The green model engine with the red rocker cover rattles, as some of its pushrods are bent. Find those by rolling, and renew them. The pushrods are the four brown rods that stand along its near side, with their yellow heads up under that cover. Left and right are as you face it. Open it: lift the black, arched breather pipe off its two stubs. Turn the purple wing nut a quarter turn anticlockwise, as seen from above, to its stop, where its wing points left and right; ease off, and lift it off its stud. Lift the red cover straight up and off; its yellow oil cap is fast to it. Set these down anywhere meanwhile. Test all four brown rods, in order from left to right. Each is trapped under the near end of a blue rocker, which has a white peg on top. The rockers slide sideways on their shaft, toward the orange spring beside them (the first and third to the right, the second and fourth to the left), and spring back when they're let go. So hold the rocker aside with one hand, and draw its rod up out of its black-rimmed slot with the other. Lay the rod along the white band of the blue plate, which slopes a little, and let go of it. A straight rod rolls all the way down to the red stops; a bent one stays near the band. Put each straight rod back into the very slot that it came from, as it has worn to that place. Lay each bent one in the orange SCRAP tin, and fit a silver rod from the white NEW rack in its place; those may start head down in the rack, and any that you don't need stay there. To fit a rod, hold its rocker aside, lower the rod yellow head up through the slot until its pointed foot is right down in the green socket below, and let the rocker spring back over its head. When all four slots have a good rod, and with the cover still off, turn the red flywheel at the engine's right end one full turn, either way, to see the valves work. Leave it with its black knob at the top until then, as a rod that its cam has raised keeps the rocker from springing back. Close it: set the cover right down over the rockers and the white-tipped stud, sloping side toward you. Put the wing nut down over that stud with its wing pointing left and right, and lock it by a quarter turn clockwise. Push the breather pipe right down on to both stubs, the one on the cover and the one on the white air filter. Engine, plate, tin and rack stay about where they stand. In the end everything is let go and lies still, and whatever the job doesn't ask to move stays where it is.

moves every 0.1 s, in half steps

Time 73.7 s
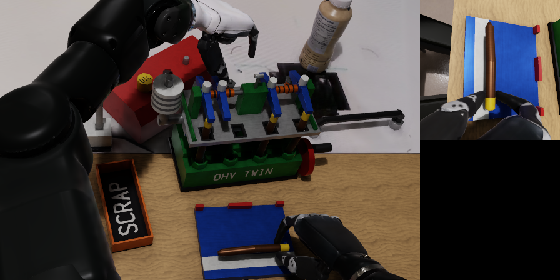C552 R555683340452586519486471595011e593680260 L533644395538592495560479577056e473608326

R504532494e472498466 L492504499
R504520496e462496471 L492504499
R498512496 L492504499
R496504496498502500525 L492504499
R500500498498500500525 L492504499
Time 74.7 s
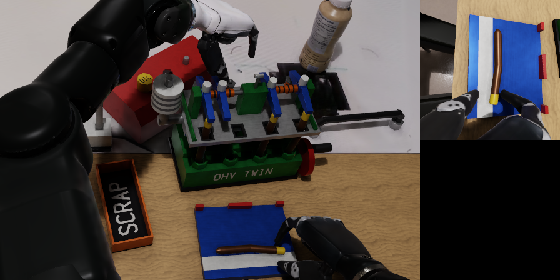C552 R556682339453587517486474596026e585679258 L533644395538592495560479577056e473608326

R498486504 L492504499
L492504499
L492504499
L492504499
L492504499
L492504499
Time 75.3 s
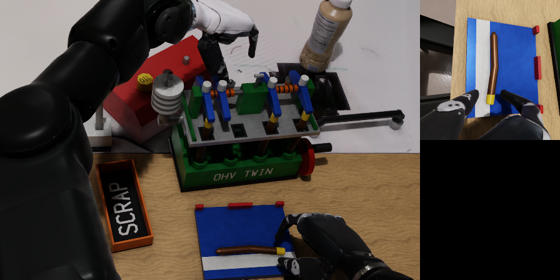C552 R556681340453586518486473595026e585679258 L533644395538592495560479577056e473608326

L492504499
L492504499
L492504499
L492504499
L492504499
L492504499
R510492507510500501496 L506504504
R519482513522498504500 L519502507
R525480516526498504500 L532500506
R531484514524500502500 L540498505
R527484514524498502500 L542498505
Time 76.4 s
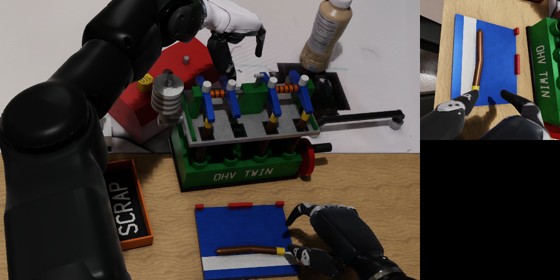C552 R559675344449579533486455588026e591680256 L537644397537593495560480578056e476607327

R527484514524498502500 L544498505
R529484514524500502500 L532474502
R527484514524500502500 L520450497
R523488512520498501500 L502444474512498497471
R521490510516498501500 L491442453525496494471
